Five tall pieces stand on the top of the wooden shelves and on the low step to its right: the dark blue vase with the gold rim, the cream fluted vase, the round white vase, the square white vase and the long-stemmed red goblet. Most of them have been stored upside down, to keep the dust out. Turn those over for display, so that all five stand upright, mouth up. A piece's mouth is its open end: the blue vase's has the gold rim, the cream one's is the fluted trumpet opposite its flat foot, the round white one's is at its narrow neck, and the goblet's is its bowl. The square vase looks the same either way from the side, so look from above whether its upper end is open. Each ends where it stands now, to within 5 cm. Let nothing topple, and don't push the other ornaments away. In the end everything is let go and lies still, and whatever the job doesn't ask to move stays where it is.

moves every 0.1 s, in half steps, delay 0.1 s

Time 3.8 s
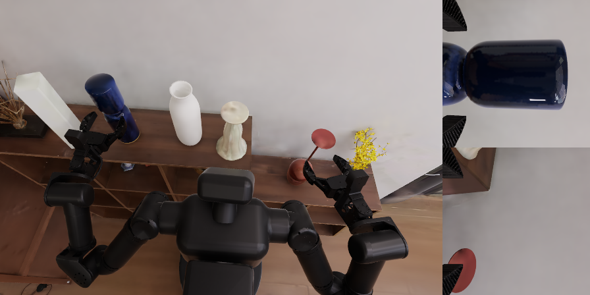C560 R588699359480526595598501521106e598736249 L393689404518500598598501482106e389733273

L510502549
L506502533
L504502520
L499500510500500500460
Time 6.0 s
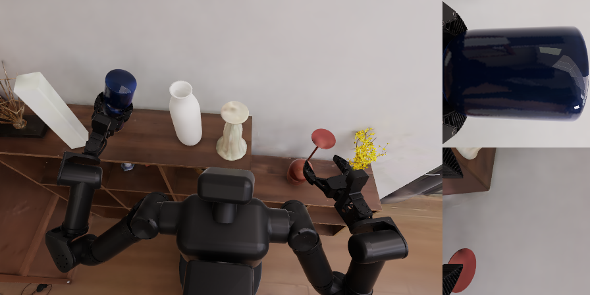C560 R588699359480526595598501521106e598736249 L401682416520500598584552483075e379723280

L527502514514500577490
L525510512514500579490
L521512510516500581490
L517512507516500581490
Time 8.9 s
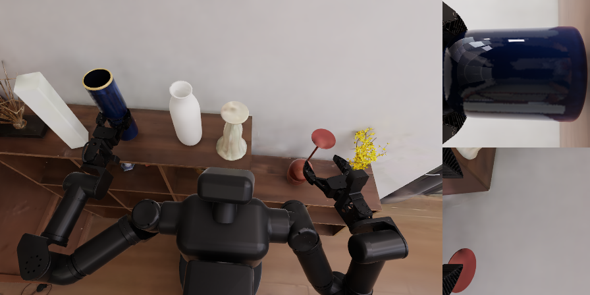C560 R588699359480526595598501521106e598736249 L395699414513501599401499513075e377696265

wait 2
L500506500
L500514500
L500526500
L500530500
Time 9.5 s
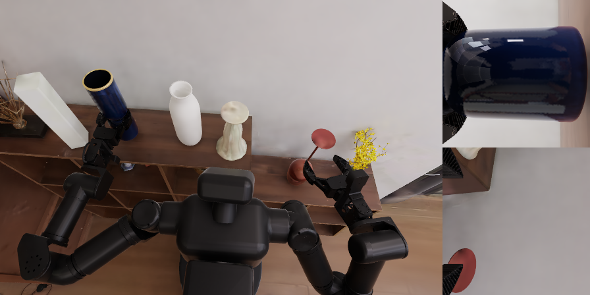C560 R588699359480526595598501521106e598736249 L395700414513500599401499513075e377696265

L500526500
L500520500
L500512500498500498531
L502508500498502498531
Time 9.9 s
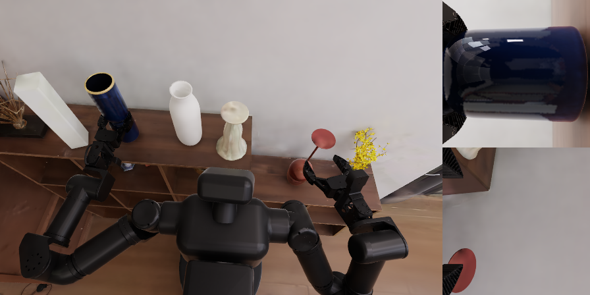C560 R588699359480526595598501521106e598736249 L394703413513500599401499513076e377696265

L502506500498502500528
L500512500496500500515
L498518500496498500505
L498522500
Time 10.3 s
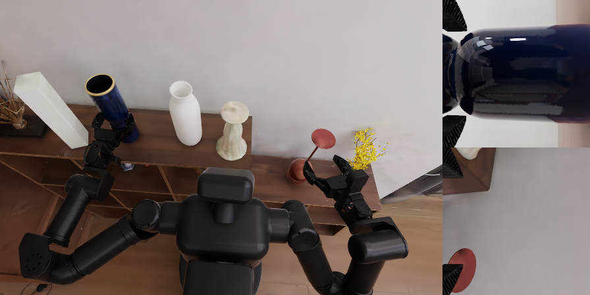C560 R588699359480526595598501521106e598736249 L395701414514498599401499514106e377696265

L502516500
L502508500
L500506500
hold
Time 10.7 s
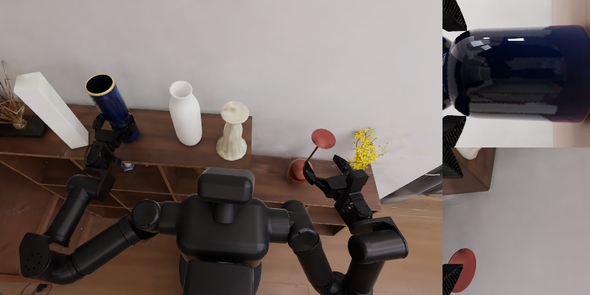C560 R588699359480526595598501521106e598736249 L395703414514500599401499514106e377696265

hold
hold
hold
L498500476
L494500449
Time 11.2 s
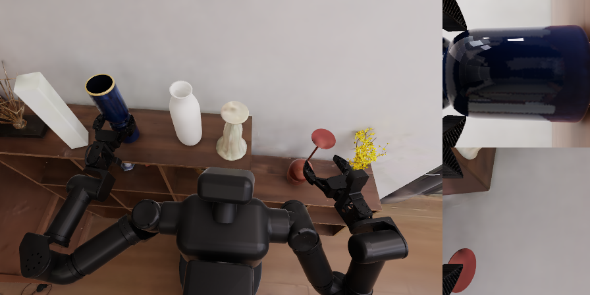C560 R588699359480526595598501521106e598736249 L395704413514500599401499514106e379696264

L480496420502498500500
L471492404504496500500
L453490412502486500500
L444486425498480500500
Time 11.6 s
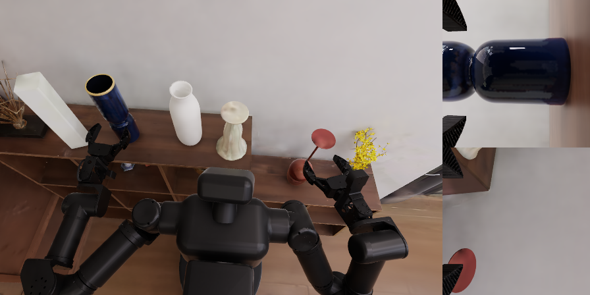C560 R588699359480526595598501521106e598736249 L390703397511499599401499511106e389695249

L438480441498480500500
L430478450498478500500
L429478462496480500500
L428476468496480500500
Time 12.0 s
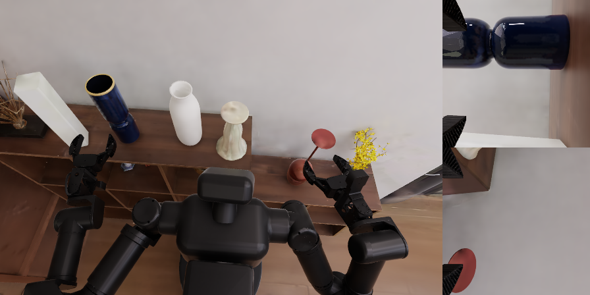C560 R588699359480526595598501521106e598736249 L377699385497500600400500497106e399690239

L426474476496480502500
L427476482494482502500
L431476489494484500500
L433476491494482500500
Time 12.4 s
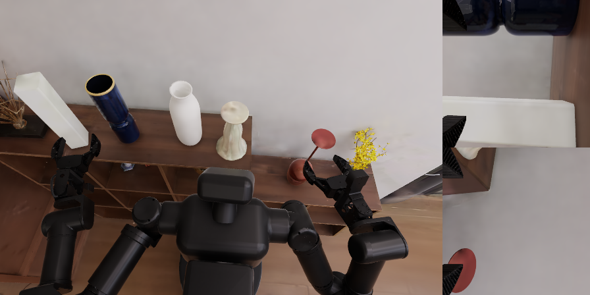C560 R588699359480526595598501521106e598736249 L363695381483504599401501483106e401685238

L436476495494484502500
L440478499494486502500
L452482500496488500500
L466486501498492500500
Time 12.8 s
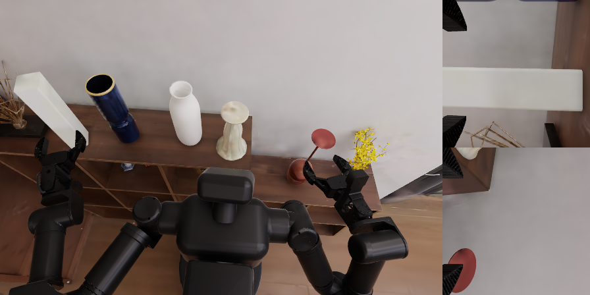C560 R588699359480526595598501521106e598736249 L350691380473508596404500472106e400680240

L482492501
L492498499
hold
hold
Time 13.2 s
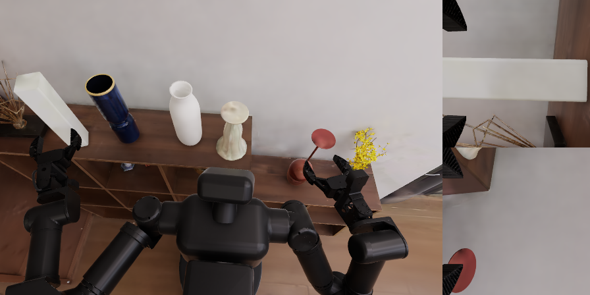C560 R588699359480526595598501521106e598736249 L347689380470509595405500470106e398678241

L491502513
L484504529
L476506556
L468508576
L470508580500502502500
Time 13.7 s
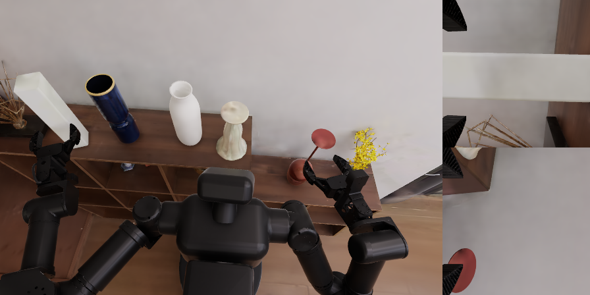C560 R588699359480526595598501521106e598736249 L343691389470509595405500470106e391678247

L472506578
L477502560
L484502547
L488500529
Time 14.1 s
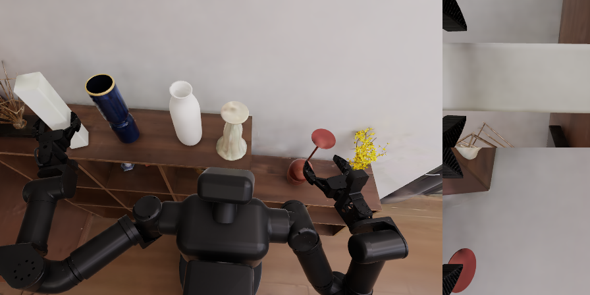C560 R588699359480526595598501521106e598736249 L339693403471509595404499471106e381679260

L492498519
L493496510500500500460
L498496504500500500460
L498498500500500500460
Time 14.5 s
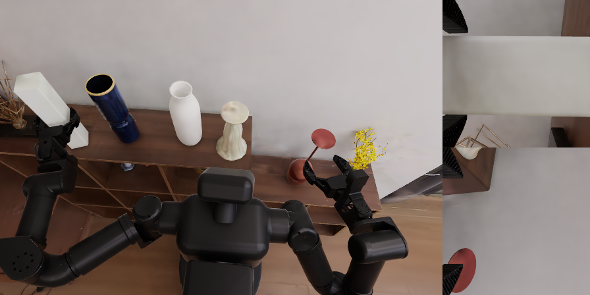C560 R588699359480526595598501521106e598736249 L337693406471509595404499471095e379679263

L500498500500500500460
L498500500500500500460
L498500500500500500460
L498498500500500500460
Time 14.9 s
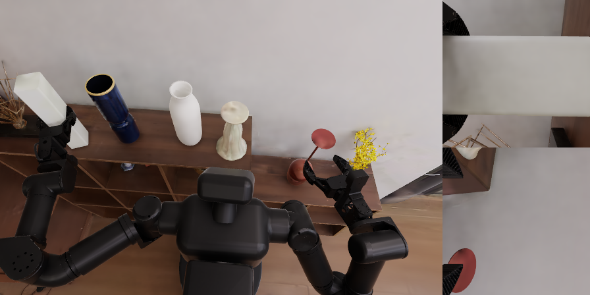C560 R588699359480526595598501521106e598736249 L337692407471509595404499471075e379679263

L498498500
L500500498
L500500498
hold
L497492492502496494490
L495486484507494486490
L494474469512490475490
L493464459517488467490
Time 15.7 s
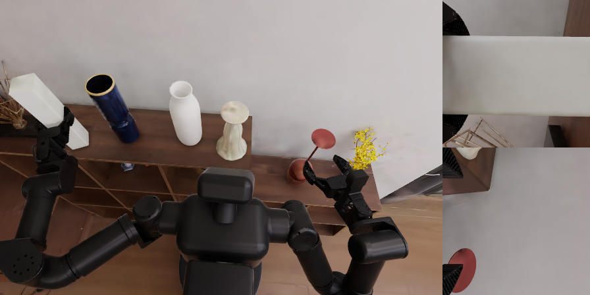C560 R588699359480526595598501521106e598736249 L336692404468510594406507467075e380679261

L494460453523488458490
L492454451528486452490
L490456451532488446490
L492460453534490442490
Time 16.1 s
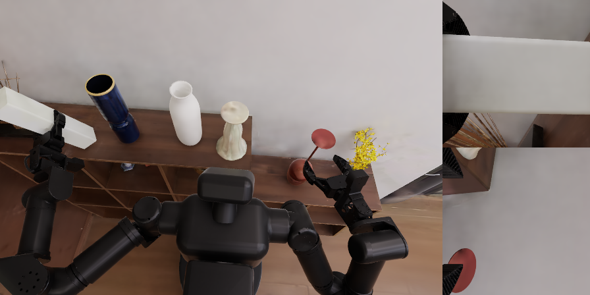C560 R588699359480526595598501521106e598736249 L334689394462510592419544462075e384683254

L491466457537490439490
L491470461539492435490
L492472471541496431490
L492474477541496431490
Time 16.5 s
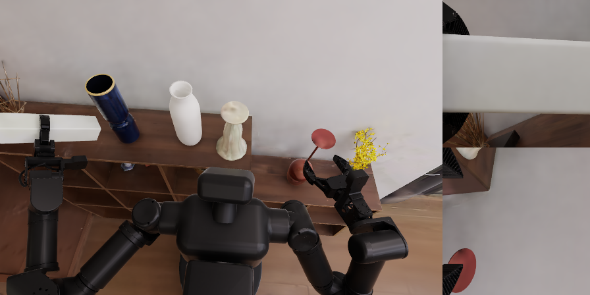C560 R588699359480526595598501521106e598736249 L332686386460508591454584473075e389692249

L493476485542498429490
L497478490544500429490
L502478500544500429490
L508482507542500429490
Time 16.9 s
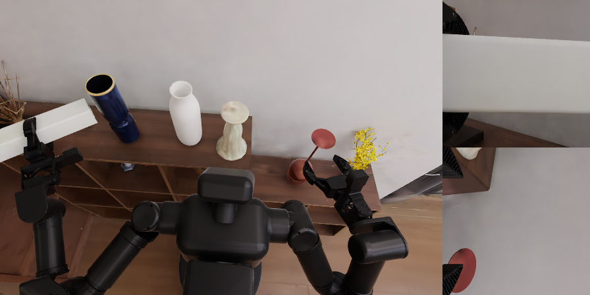C560 R588699359480526595598501521106e598736249 L330685383461504592507600499075e391704249

L517480517541502433490
L522478524541502435490
L524474532541504437490
L525472538541506441490
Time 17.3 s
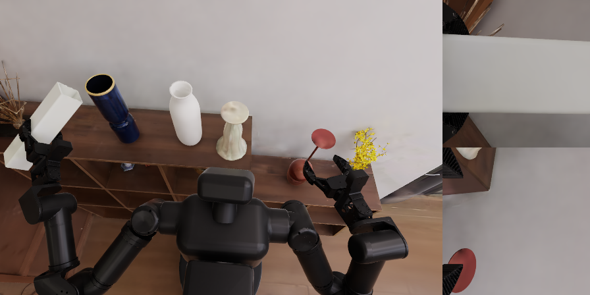C560 R588699359480526595598501521106e598736249 L332686386461500592557579524075e390717255

L523470542536508443490
L521472546534508444490
L512476547532508450490
L510486547530510452490
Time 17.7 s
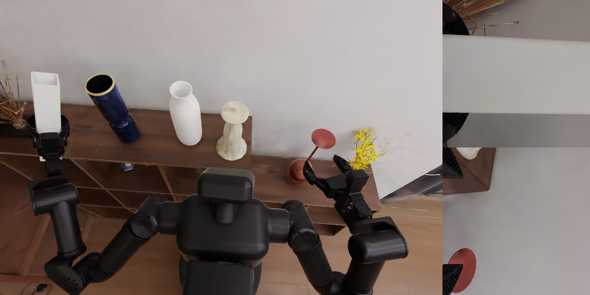C560 R588699359480526595598501521106e598736249 L336686395464496593585539535075e388727267

L507494545525508458490
L505498544521508463490
L503496534516506475490
L502492522511504485490
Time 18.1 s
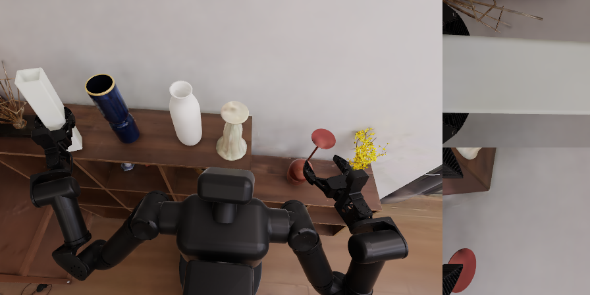C560 R588699359480526595598501521106e598736249 L336690404467494594594506533075e387733277

L503482510508502495490
L504474502508500501490
L502472498506500502490
L504472498506500502490
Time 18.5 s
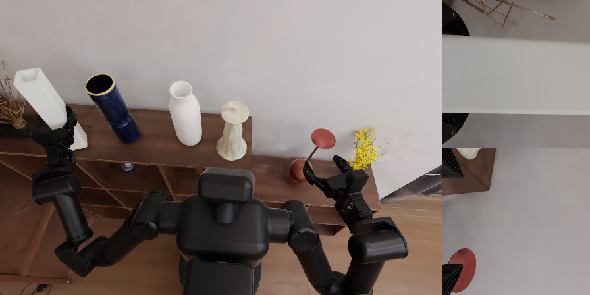C560 R588699359480526595598501521106e598736249 L336692407468494595595500532075e387734279

L502472498506500504490
L502472498506500504490
L504478498
L502486500
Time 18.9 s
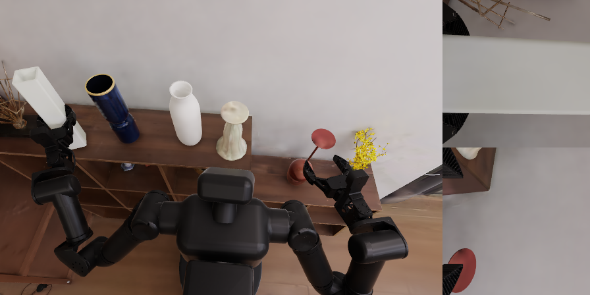C560 R588699359480526595598501521106e598736249 L336690406468493594595500532075e387734280

L500492500
L500496500
hold
hold
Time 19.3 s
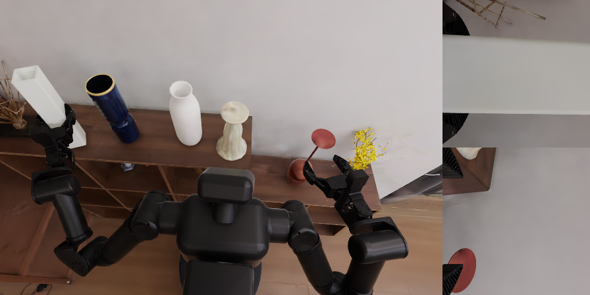C560 R588699359480526595598501521106e598736249 L337689406468492594595501532075e387735280

hold
L500504500504500500490
L500506500506500498490
L502516500508502499490
L502520500510502499490
L498524500508500497490
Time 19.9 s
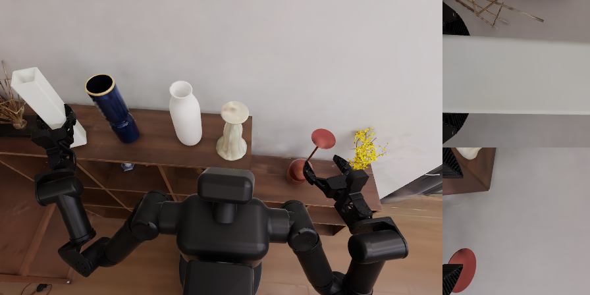C560 R588699359480526595598501521106e598736249 L337689406468486594595499532075e389737279

L500524502
L502518502
L502512502
L502508502
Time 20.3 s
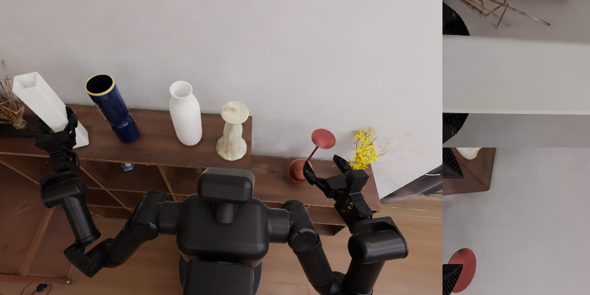C560 R588699359480526595598501521106e598736249 L337692406468484593595497532075e392740279

L502506502
L502506502
L502506502
L500504502
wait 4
L500502500500500500532
L500502500502500500532
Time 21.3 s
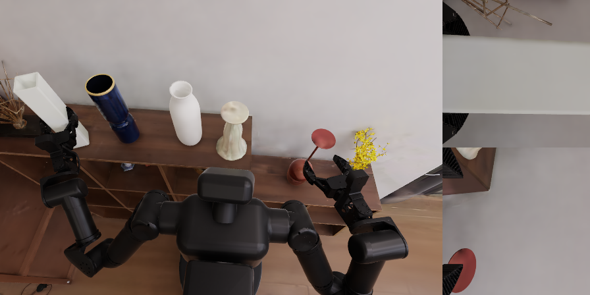C560 R588699359480526595598501521106e598736249 L337692406468483593595497532076e392740279

L500506500500500500529
L500518502496500498515
L500514502
L500510500
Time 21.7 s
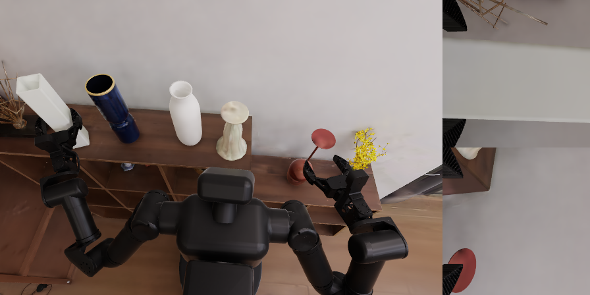C560 R588699359480526595598501521106e598736249 L337691406468482593595497532106e392740279

L500508500
hold
L505504484
L510506469
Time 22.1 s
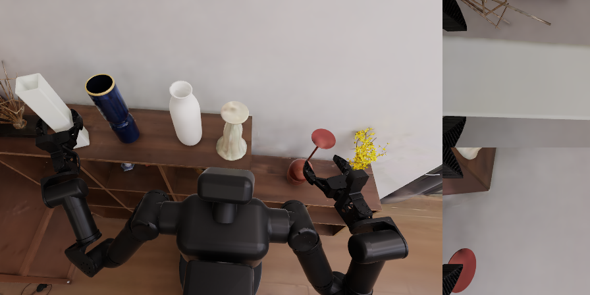C560 R588699359480526595598501521106e598736249 L337693406468483593595497532106e393740278

L518508443
L526512428
L524514422
L526512424
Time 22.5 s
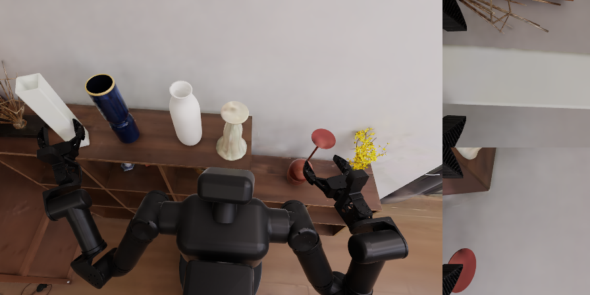C560 R588699359480526595598501521106e598736249 L341695394468483593595497532106e401743269

L521506439
L513502457
L508500479
L501498492
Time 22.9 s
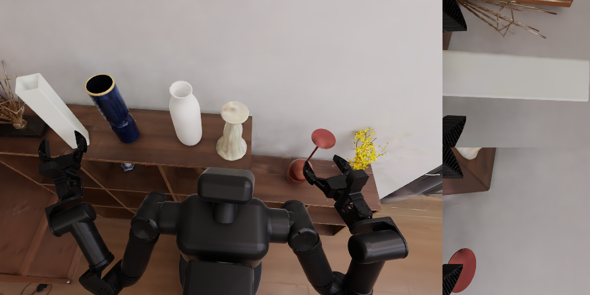C560 R588699359480526595598501521106e598736249 L345697383468483593595497532106e409743261

hold
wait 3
R479504510500490502500
R460508521502480504500
R431512533503466508500
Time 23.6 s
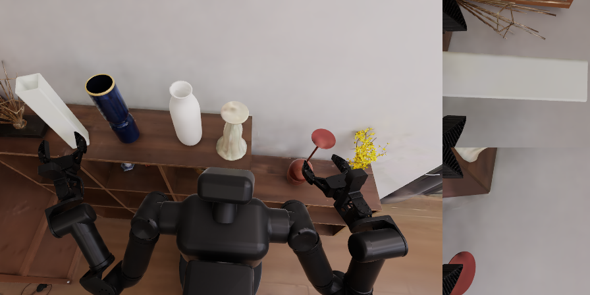C560 R586699360476525594597502525106e599736251 L345697383468483593595497532106e410743261

R411514539503458510500e514524549
R397516540505454510500e510522547
R393520540505454510500
R389518538505454512500
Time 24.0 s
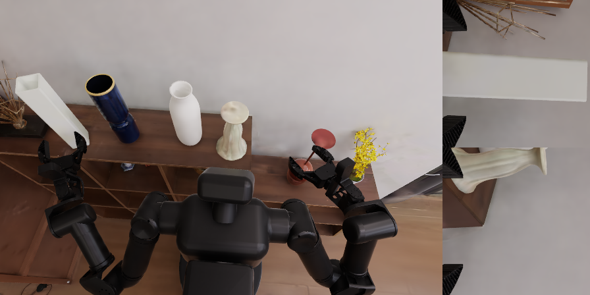C560 R569702368449520584586506551106e601741261 L345697383468483593595497532106e410743261

R387516535507454513500
R389516532509458513500
R389516530509460513500e491520537
R392516522511466511500e490514525
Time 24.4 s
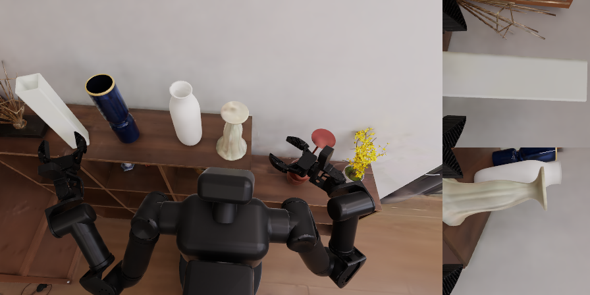C560 R548705376426511566567507574106e600748272 L345697383468483593595497532106e410743261

R394520516514474507500
R411516507512484503500
R428510500510492501500
R462502499506496500500
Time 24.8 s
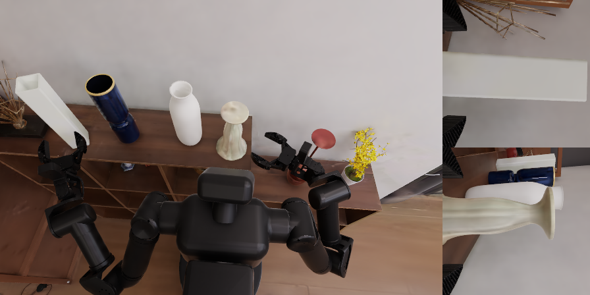C560 R530709380417503556556502583106e598750276 L345697383468483593595497532106e410743261

R484500495e506496496
Re508494495
hold
hold
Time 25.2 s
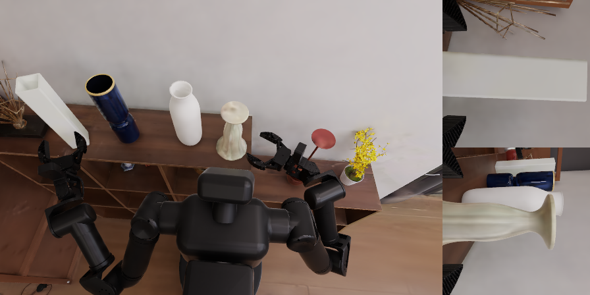C560 R527709380416502554554500584106e598750276 L345697383468483593595497532106e410743261

hold
R485502509
R472502520
R449500532
R431500543
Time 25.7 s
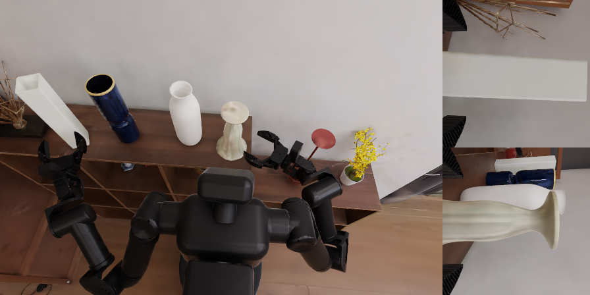C560 R523709383417502555555501583106e598751281 L345697383468483593595497532106e410743261

R423498542e504504585
R425496540e498502582
R442498530
R454498523
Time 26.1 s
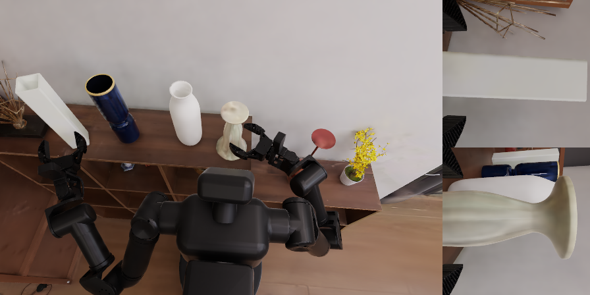C560 R509710392417502555555501583106e597752296 L345697383468483593595497532106e410743261

R471498516
R479498510
R490498505502500500460
R496498502500500500460
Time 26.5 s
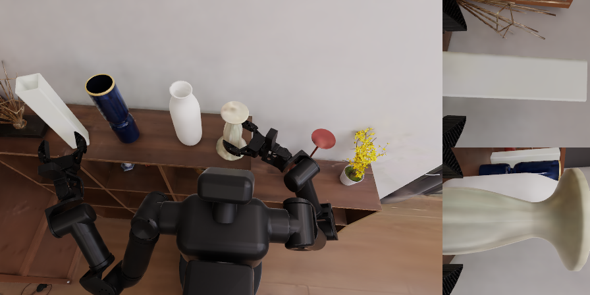C560 R504710395416502554554501584104e595753302 L345697383468483593595497532106e410743261

R500498500500500500460
R502496500502500500460
R500496500502500500460
R500496500500500500460
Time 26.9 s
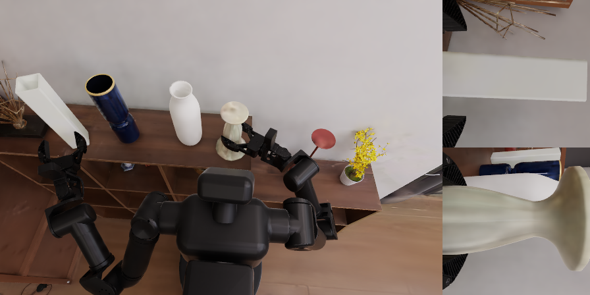C560 R503710395416502554554501584078e595753302 L345697383468483593595497532106e410743261

R500496500500500500460
R500498500
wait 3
R498490498508502495490
R496482498517502491490
